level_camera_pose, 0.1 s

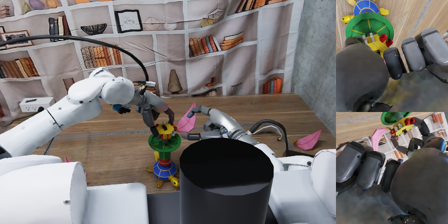R 60 519 627, -80 53 29, -25 14 -96, 66, tips -40 -135 230, -38 -213 230, -7 -148 128, 12 -151 122, 32 -151 116. L -23 597 708, 3 100 -6, 41 4 91, 59, tips -48 136 234, -50 208 233, -12 147 136, 10 150 133, 29 151 125. Camera 813, 0 59 81, 100 0 0
R515630407420553529475514404066t500500500i500500500m500500500r500500500l500500500 L494649427503600494541504591059t500500500i500500500m500500500r500500500l500500500

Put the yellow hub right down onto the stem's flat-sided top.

Rt500499500i500501500 L494651427502600494541505591017
